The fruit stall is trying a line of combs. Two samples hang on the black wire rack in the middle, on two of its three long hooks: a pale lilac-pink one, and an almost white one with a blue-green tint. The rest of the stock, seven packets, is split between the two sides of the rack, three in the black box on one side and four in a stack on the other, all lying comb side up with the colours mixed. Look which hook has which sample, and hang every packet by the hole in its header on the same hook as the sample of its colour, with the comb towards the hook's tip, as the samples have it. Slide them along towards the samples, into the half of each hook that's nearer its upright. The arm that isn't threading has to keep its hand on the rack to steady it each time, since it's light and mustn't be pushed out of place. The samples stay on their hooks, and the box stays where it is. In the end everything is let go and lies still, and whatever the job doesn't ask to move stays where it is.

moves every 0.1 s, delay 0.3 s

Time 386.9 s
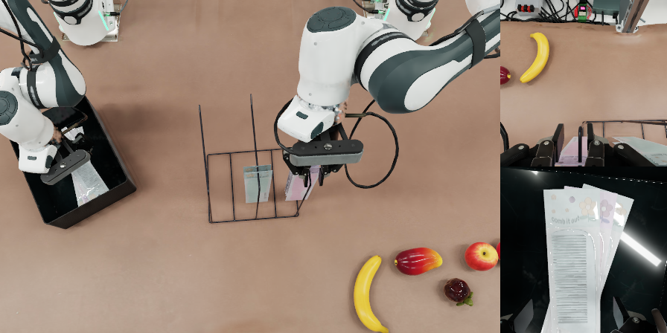C570 R371757345500600501421500438090e364604422 L531693309503591458400501495030e631621402

R500497502 L500495498
R500497503 L501495499
R500497503 L501496501
R500497503 L501498502
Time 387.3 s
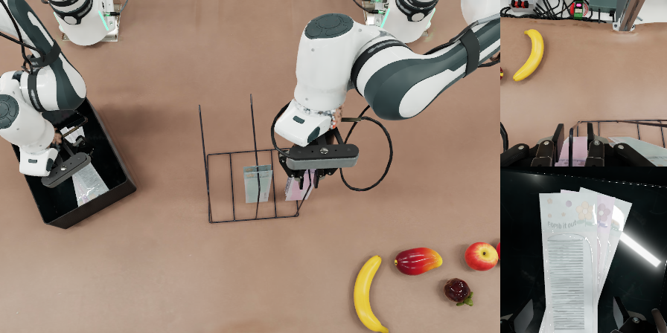C570 R371757344500600500422500438090e364605421 L530695308501591458400498494030e630623400

R500497503 L502499502
R500497503 L503500502
R500497503 L503500502
R500497503 L503501502
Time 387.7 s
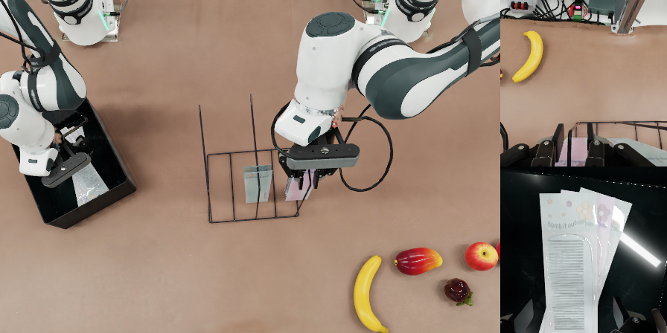C570 R371757344500600500422500438090e364605421 L529694308500591458400498494030e630623400

R500497503 L503501502
R500498503 L502500502
R500499504 L502500501
R500500504
R500500503
hold
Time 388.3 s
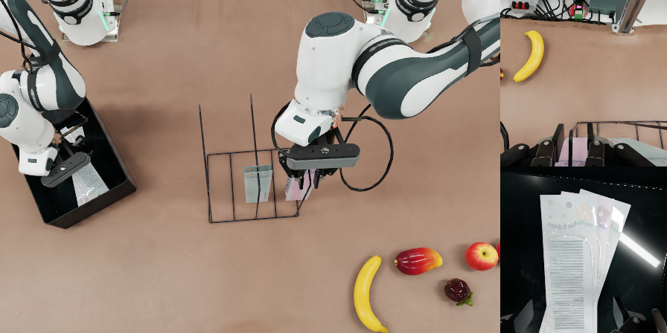C570 R371757344500600500422500438090e364604422 L529694308501591458400498494030e630623400

hold
hold
hold
R500502499 L502500501
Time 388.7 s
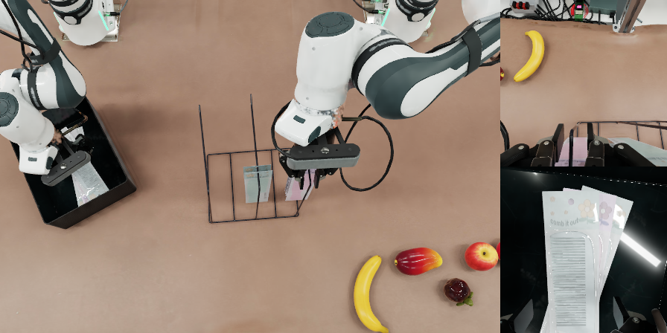C570 R371757345500600501422500438090e364604422 L530694308501591458400499494030e630623400

R500503499 L503500501
R500504499 L503500501
R500506499 L504500501
R500507499 L504499501
R501508499 L504499501
R501508498 L504499501
R501508498 L504499501
R500507497 L504499501
R500507497 L503499500
R500507497 L502499500
R500507497
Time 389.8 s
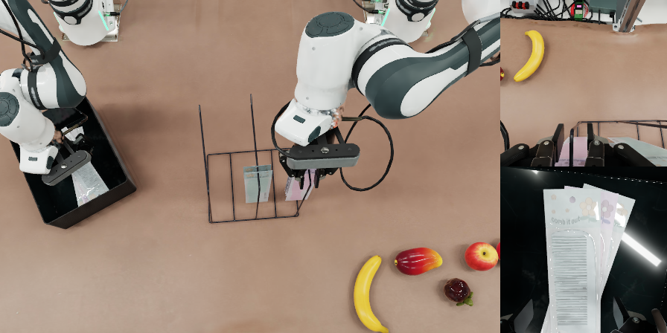C570 R371757345500600501422500438090e364604422 L530694309501591458400499494030e631623400

R500507497
R500507496
R500505495
R500503495
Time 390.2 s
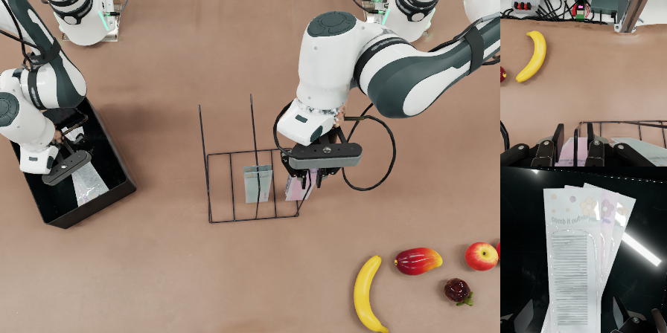C570 R371757346500600501422501438090e364604422 L531694309502591458400499494030e631623400

R501501495
R501499495
R501499497
R501499498
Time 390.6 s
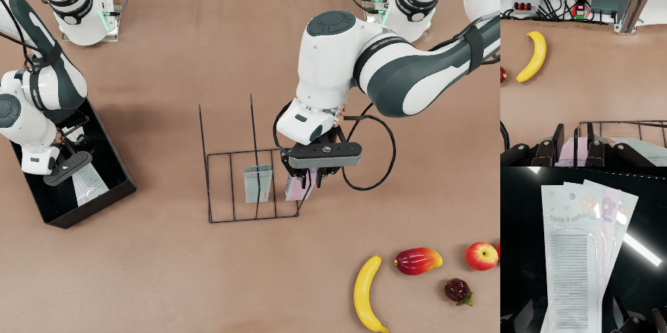C570 R371759345500600501422500438090e364605421 L531693309502591458400499495030e631622400

hold
hold
hold
hold
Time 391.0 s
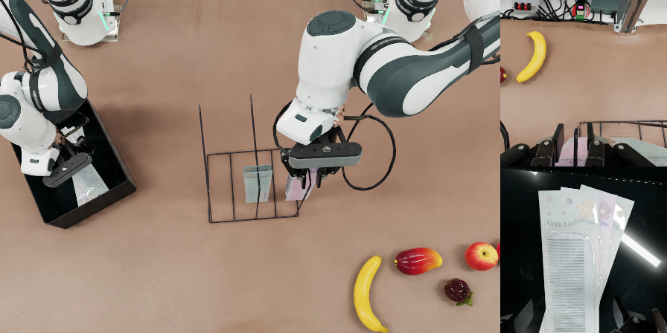C570 R371759344500600500421500438090e364605420 L531693309502591458400499495030e631622400

R500500501500500500463 L499501500500500500470
R500500501500501500463 L499501500500500500470
R499500501500501500463 L499501500500500500471
R499500501500500500478 L499501500500500500486
R499500501500500500492 L499501500500500500495
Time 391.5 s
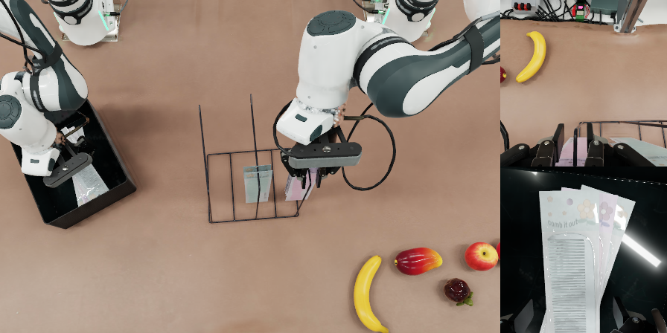C570 R372759344500600500421500438075e364605420 L531693309502591458400499495014e631622400

R500500501500500500492 L499501500500500500494
R500500501500500500492 L499501500500500500494
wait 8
R500495501
R500490501 L499502500
R501475502 L499503500
R502460502499501501490 L500503500
R508438505497504503490 L500504500
R514420509495507504490 L500505500
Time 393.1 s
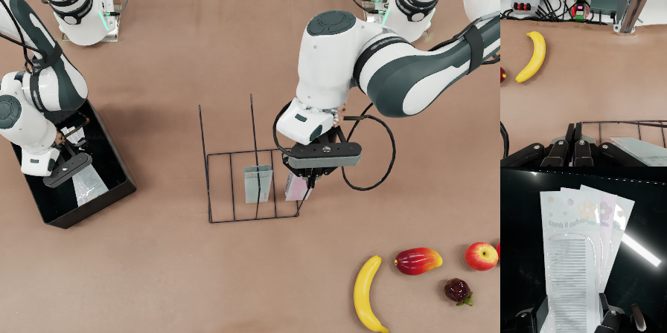C570 R372758344500600500421500439061e364604422 L530693308501591458400499495005e631622400

R525412517491511506490 L500505500
R532411524488513508490 L500505501
R539420532486515508490 L500505501
R543430535485516508490 L501505501
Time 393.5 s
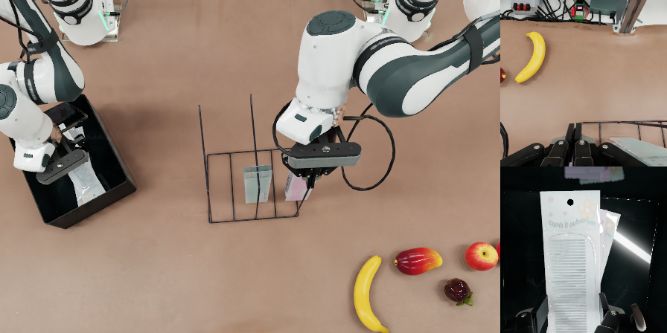C570 R374746342497600497418496442061e365600429 L530693308501591458400499495005e631622400

R547442537484517506490 L501505501
R549449536483517506490 L501505501
R552456535482516504490 L501505501
R554459535481515503490 L500505501
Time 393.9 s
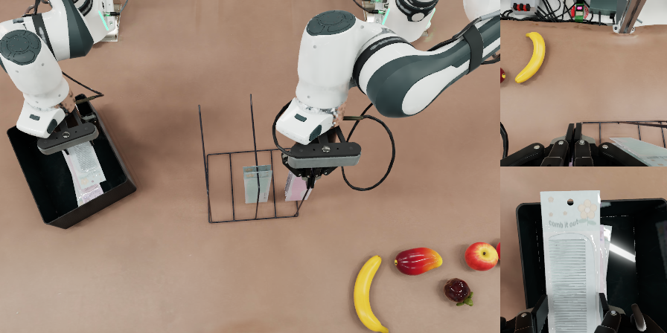C570 R390722348486597481411480460061e367592452 L530693308501591458400499495005e631622400

R557463535480514502490 L501505501
R559465535479513501490 L501505501
R561468535478511499490 L501505501
R563471534478510498490 L501505501
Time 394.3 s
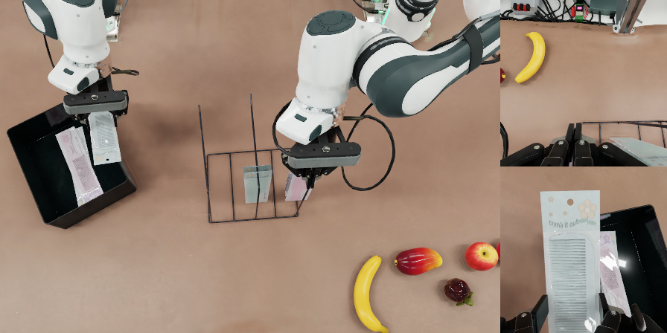C570 R406712356481593468407473477061e368591465 L530693308501591458400499495005e631622400

R564475533478508497490 L501505501
R566477530478506496490 L501505501
R570480527478504494490 L501505501
R572482524478503493490 L501505501
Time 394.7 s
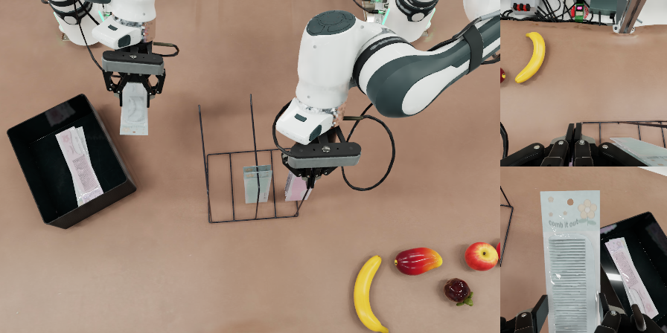C570 R428706367479585451404472493061e371591474 L530693308501591458400499495005e631622400

R574489522479501492490 L501505501
R577495519480499491490 L501505501
R579503516482497490490 L500505501
R580508514484496489490 L501505501
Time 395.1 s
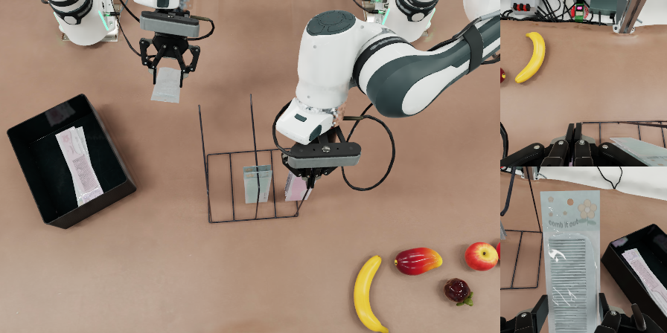C570 R452700379483569430402479503061e376592476 L530693308501591458400499495005e631622400

R580516510487495488490 L501505501
R580522507489495488490 L501505501
R572530500491495490490 L501505501
R563534494492496492490 L500505501
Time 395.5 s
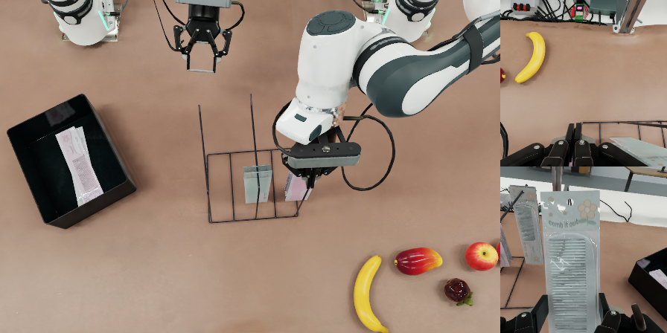C570 R470699385493552415401487500061e381593464 L530693308501591458400499495005e631622400

R546533484494498495490 L501505501
R533526475496499497490 L501505501
R520515473497501499490 L501505501
R512505474 L501505501
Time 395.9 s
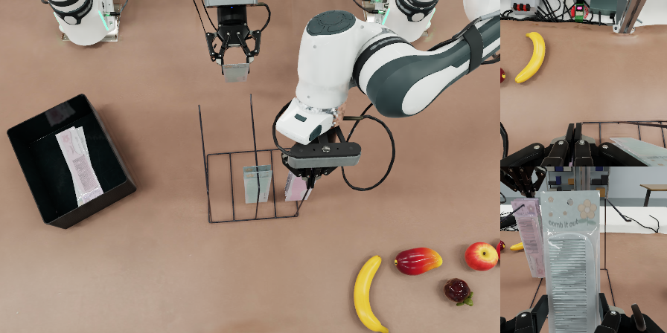C570 R491706386506541409400498493061e392602438 L530693308501591458400499495005e631622400

R506497480 L501505501
R504494487 L501505501
R502494491 L501505501
R502495493 L501505501
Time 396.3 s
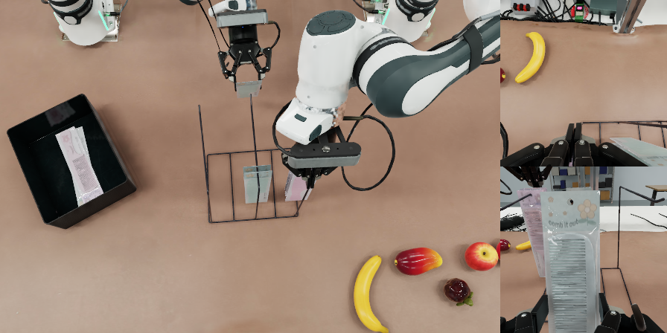C570 R497714379508539408400500492061e399611429 L530693308501591458400499495005e631622400

R502496492 L501505501
R502497491 L501505501
R502497492 L501505501
R502498494 L501505501
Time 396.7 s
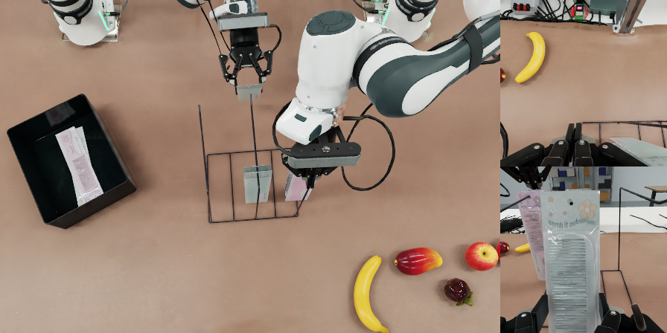C570 R497714377508538408400501492061e399611428 L530693308501591458400499495005e631622400

R502498495 L501505501
R502497496 L501505501
R502497496 L501505501
R502496496 L501505501
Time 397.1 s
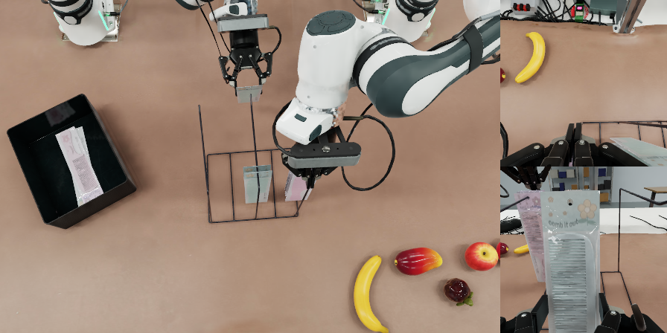C570 R497714376508538408400501492061e399611428 L530693308501591458400499495005e631622400

R502497496 L501505501
R501498497 L501505501
L501505501
L501505501
L501505501
L501505501
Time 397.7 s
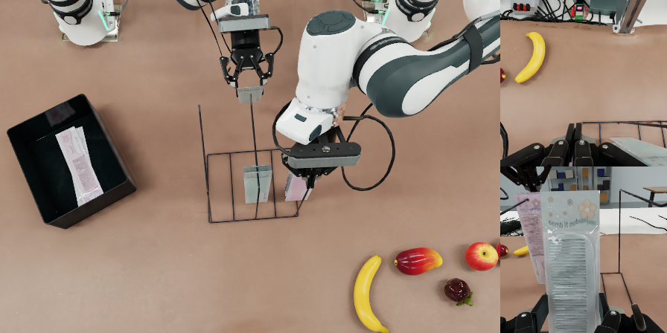C570 R498713375507538408400501493061e400612428 L530693308501591458400499495005e631622400

L501505501
L501505501
L501505501
L501505501
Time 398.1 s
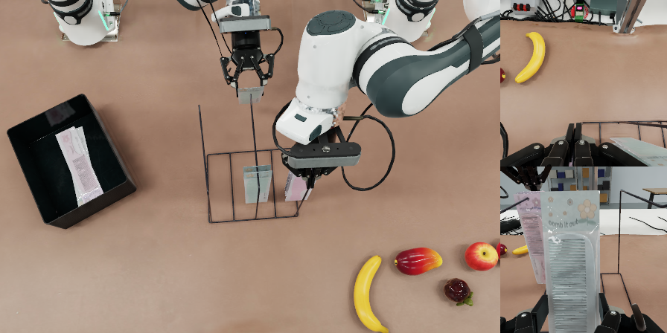C570 R498713375507537408400500493060e400612427 L530693308501591458400499495005e631622400

L501505501
L501505501
R498502500 L501505501
R497505500 L501505501
R497505499 L501505501
R498505498 L501505501
R498505497 L501505501
R499504496 L500505501
R499504495 L501505501
R499503495 L501505501
R500503495 L501505501
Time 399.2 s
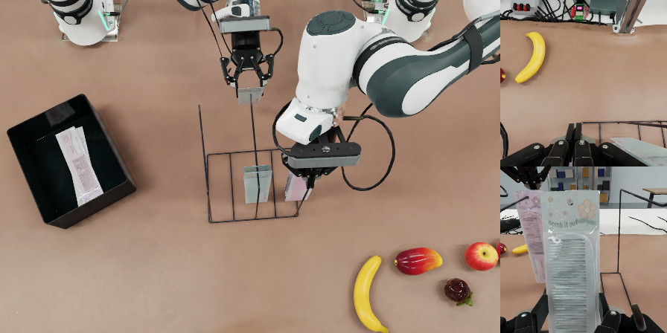C570 R497714375506538408400499493060e400612427 L530693308501591457400499495005e631622400

R500503496 L501505501
R501503496 L501505501
R501503496 L501505501
R501503497 L501505501
R501503497 L501505501
R502502498 L501505501
R502501499 L501505501
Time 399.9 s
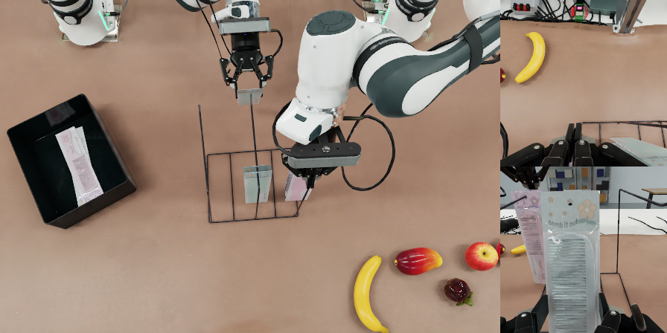C570 R497714374506538408400499493060e400613427 L530693308501591457400499495005e631622400

L501505501
L501505501
L501505501
L501505501
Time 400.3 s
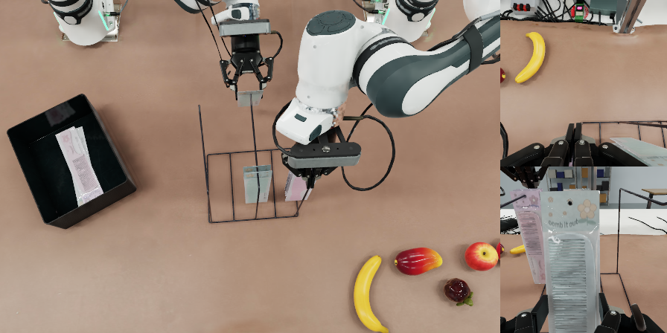C570 R497715374506537407400499493060e400613426 L530693308501591457400499495005e631622400

L501505501
R500500500 L501505501
R500500499 L501505501
R500500497 L501505501
R500500496 L501505501
R499500496 L501505501
R499501495 L501505501
R499501496 L501505501
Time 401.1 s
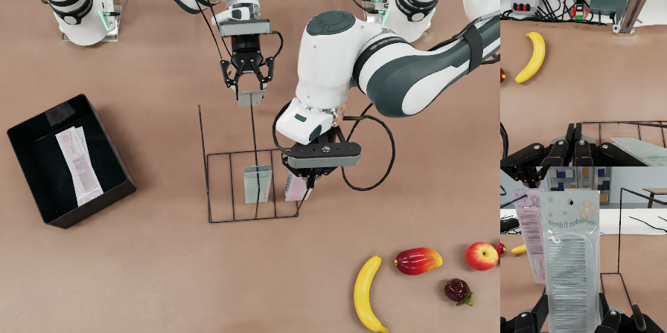C570 R498715373506538408400499493060e400613426 L530693308501591457400499495005e631622400

R499502495 L501505501
R500502495 L501505501
R500502495 L500505501
R500502496 L501505501
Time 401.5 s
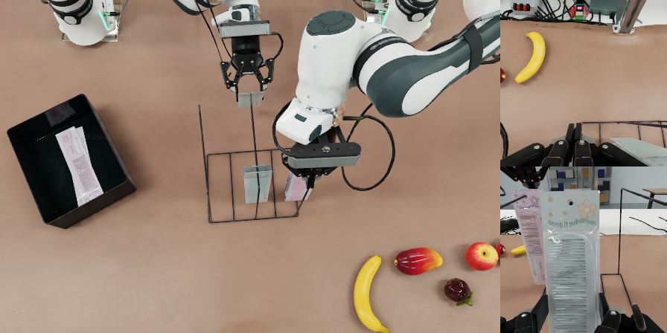C570 R498715372506537407400499493060e400613426 L530693308501591457400499495005e631622400

R500503498 L501505501
R500502498 L501505501
R500502499 L501505501
R499502499 L501505501
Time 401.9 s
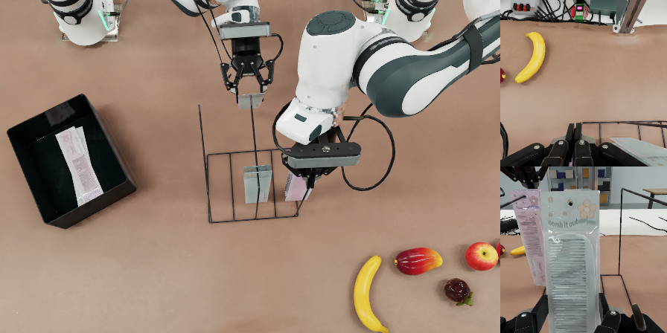C570 R498715371507537407400500493060e400613426 L530693308501591457400499495005e631622400

L501505501
L501505501
L501505501
L501505501
L501505501
L501505501
L501505501
L501505501
R500500500 L501505501
R500500499 L501505501
R500501497 L501505501
R501502494 L501505501
R501504491499500499490 L501505501
R501506488 L501505501
R501507484497500499490 L501505501
